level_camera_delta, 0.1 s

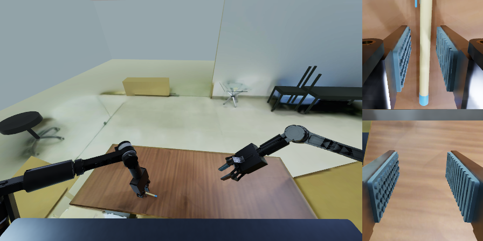R 206 598 312, -57 82 0, 1 1 100, 40. L -218 803 302, 0 100 0, 26 0 97, 22. Base. Camera 820, 0 63 78, 100 1 0

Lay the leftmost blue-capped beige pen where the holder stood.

R500500500500500500503 L500501501500500500483
